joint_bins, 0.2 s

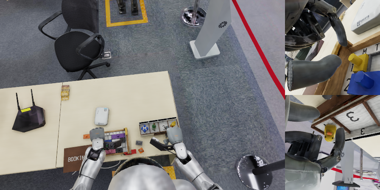R joints -6 -12 33 -83 72 -4 24, 395 -162 79, 21 8 -97, 92 33 23, 31, tips -51 145 34, -14 181 84, -19 120 31, -40 123 35, -59 115 34. L joints -11 7 -22 -86 -75 -33 30, 407 246 52, 3 31 -95, -100 -7 -5, 21, tips 44 -120 84, 40 -149 119, 16 -111 61, -1 -116 67, -23 -112 66. Camera 35 -6 1305, 46 -1 -89, -6 -100 -2

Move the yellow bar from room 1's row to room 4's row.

128 128 128 128 128 128 128 141 128 128 128 128 128 128 128 128 128 128 128 128 128 128 128 126 126 127 144 126 141 125 74 128 128 128 128 128 128 128 128 128 128 128 128 128 128 128
